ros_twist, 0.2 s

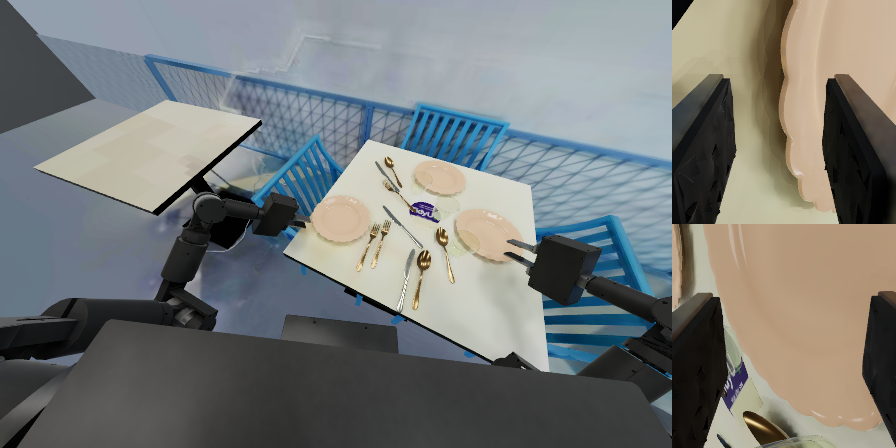R 478 -517 71, 78 27 -57, -54 -17 -82, 37. L 533 162 41, 32 -69 -64, 27 -59 76, 25. Base. Head 6 54. Camera 152 8 603, 56 6 -82, 10 -99 0

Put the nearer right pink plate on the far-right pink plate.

right_twist: {linear: {x: -0.128, y: -0.132, z: -0.061}, angular: {x: -0.06, y: 0.04, z: -0.25}}
right_gripper: {position: 0.035}
left_twist: {linear: {x: 0.000, y: 0.000, z: 0.000}, angular: {x: 0.00, y: 0.00, z: 0.00}}
left_gripper: {position: 0.025}
cmd_vel: {linear: {x: 0.000, y: 0.000}, angular: {z: -0.01}}
head: {pan: 0.00, tilt: 0.00}
